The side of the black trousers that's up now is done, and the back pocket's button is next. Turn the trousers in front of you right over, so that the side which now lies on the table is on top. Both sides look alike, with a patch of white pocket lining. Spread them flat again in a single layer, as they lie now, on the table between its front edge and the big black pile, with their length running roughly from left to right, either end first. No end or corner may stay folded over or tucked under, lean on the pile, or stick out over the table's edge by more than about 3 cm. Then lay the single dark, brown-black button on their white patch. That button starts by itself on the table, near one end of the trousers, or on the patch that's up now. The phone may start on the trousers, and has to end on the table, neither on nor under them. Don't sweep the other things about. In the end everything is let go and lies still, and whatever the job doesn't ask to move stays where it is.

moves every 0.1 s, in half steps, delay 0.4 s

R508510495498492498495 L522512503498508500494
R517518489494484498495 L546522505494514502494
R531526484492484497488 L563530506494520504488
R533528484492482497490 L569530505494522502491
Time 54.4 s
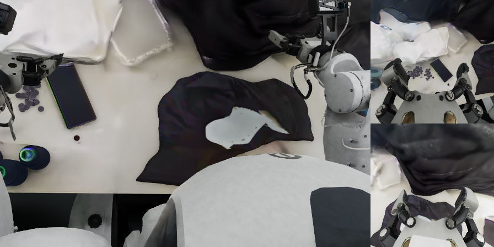C572 R607659340485560579598501518121e630650219 L465651311522559578597495476121e474639191

R531530484492480497494 L567532506492520503494
R533528486492482497490 L567532508492520505490
R531528484492482497491 L569532507494522502490
R531530484492482497495 L569532507494524502494
R523520490494490496500 L542520503496514502500
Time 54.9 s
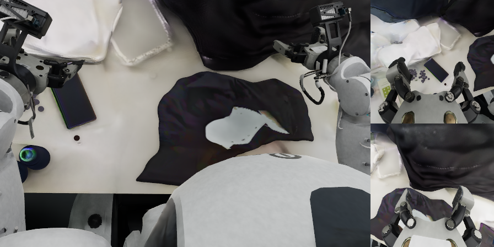C572 R612665336473565571594501535107e636647217 L479658312532564570592496461107e472640193

R523518490494488496491 L542518503496514502491
R521522485492482499491 L556526504494518504491
R533528486492482497494 L569532507492522505494
R522516493496490496500 L542520505496514502500
R522516493494490498490 L540520505496512502490
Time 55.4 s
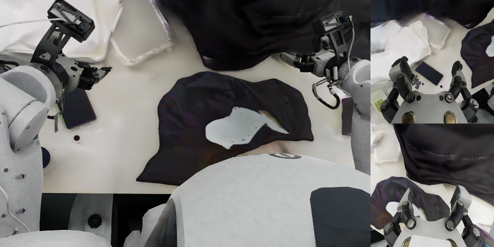C572 R617670333464569562587501549096e644644217 L493665313541567561585496448095e471642198

R523520486492482499491 L554528504494518502490
R533526486492480497494 L569530505492522503494
R522516493496488496500 L540518505496514502500
R520516493496490496491 L542518505496514502491
R521520487494482498491 L557528506494518504491
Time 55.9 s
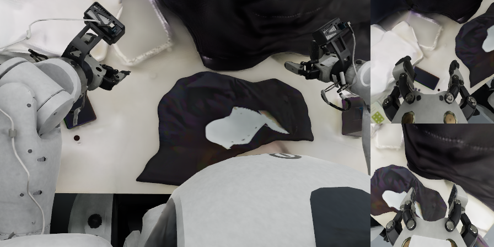C572 R622676329456574552579503561082e650641219 L507672314548571551576494436082e471643205

R529526484492480499494e545464517 L571532507494522502494e493504549
R520518493494490498500e539468511 L544518505496512500500e484500533
R519520489494488496491 L540520503496512502490
R519522487492480497491 L554528504494518504490
R529526486492480497495e538462526 L569532505492522505494
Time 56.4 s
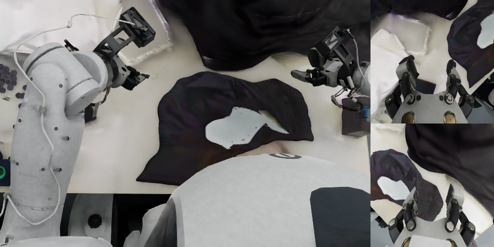C572 R628681326451576541569505572073e656636222 L520678315553575539566493425073e472645214

R520516493496488498500e535462516 L542518505496514502500
R521520487494488496491 L542518505496514502491e495496538
R521524485492482497491 L554528504494518502491e497496550
R527526486492482497494e536450532 L563532506494520502494
R518516493496490498500e538446524 L540520505496512502500
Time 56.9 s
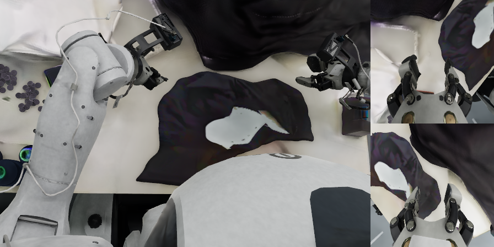C572 R633686323448580530559508581064e664628226 L532684316556578529556490417064e473646224

R527522486496492494495 L534518504498508502495
R521526487496492498495 L534524504498508502495e504496528
R523524488496494496500 L536524502498508500500e502494530
R521520489496494496500 L524520502498506502500
R513516491e513468519 L518516503
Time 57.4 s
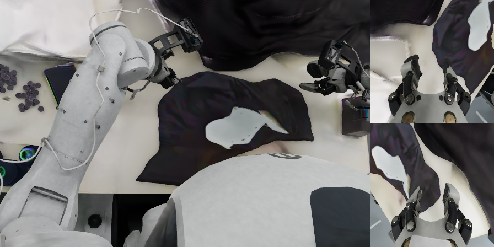C572 R637691320445581520548511587054e671619231 L543690317557580519546488412054e475645233

R514512493498496498500 L518510503500504500500
R512510495 L514510501
R510510497 L510510501
R510510495 L512508499e495496512
R508510495 L510508499e493496513
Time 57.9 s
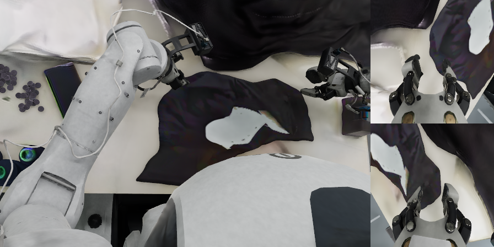C572 R641695317445582516544513589051e674612235 L550695318558580515542487410051e476645238

R510510495 L504510500
R508510495e507484508 L504510502
R506506496e507482510 L504506502
R506502498 L504502500
hold
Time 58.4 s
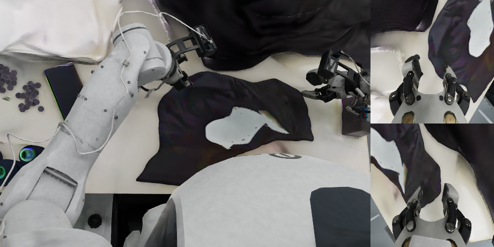C572 R642698317445582515544512589051e675611236 L552697318558580515541487410051e476644239

hold
hold
hold
R510518501 L504518500
R518538501 L508538497
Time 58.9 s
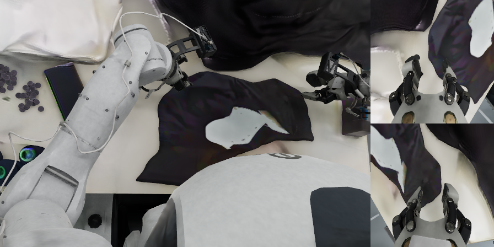C572 R643698316446582515544513589051e675610237 L552698318557581515541487410051e477644240

R518546499 L508544493
R514538499 L506538494
R512530501 L504530496
R508522501498498498500 L502522496
R504520500 L502518498
R500516500 L502516500
R498514498 L500512500
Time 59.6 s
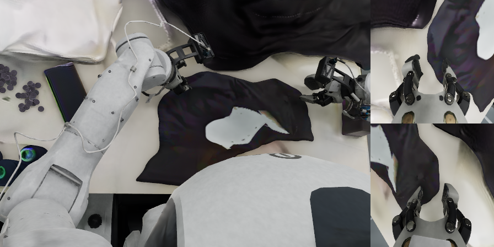C572 R647707316446582516544512589051e673612240 L554707317557580515541487410051e478644240

R498512500e499494514 L500510500
R500510500e501490516 L500508500
R502510500 L502508498e493496509
R504512500 L502508500e493496511
R502514498 L496510500
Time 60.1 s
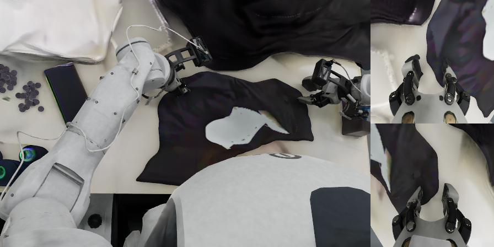C572 R647711316446583515544513589051e672614243 L554710317557580515541487410051e478644240

R500510496 L494510498
R500506496e502494506 L492508499
R500506496e502494506 L492508499
R500506496 L492506499
R500506496 L492506497
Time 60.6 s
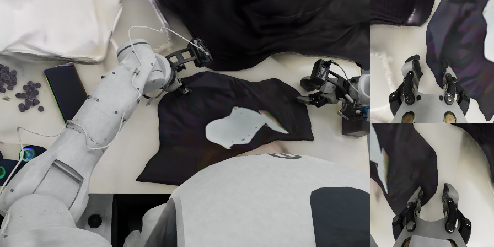C572 R648712317445582515544513589051e671613245 L555711317558580515541487410051e478644241

R500506496 L492506497
R500506496 L492506499
R500506496 L494506498
R500508496500500500480 L494508498498500502479
R500508496500500500480 L494510498498500502479
R504512494500498498460 L496512498498500502460
R505514492498498496466 L496512498498500502466
